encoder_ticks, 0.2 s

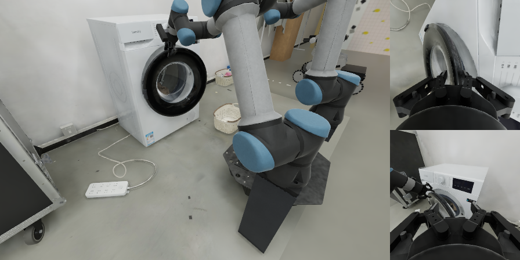R joints -208 -81 103 -162 -39 -33, 694 -243 874, 79 46 -41, 50 -86 -1, 85. L joints -203 -55 76 -149 -84 -97, 840 76 700, 61 -15 -78, 76 -18 63, 43. Camera -64 766 948, 56 -57 -60, -71 -70 0
-314,1122,3222,206,1601,1678,85,-257,1425,2908,348,1087,945,43

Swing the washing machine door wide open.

-314,1122,3222,206,1601,1678,85,-244,1407,2940,341,1047,994,42
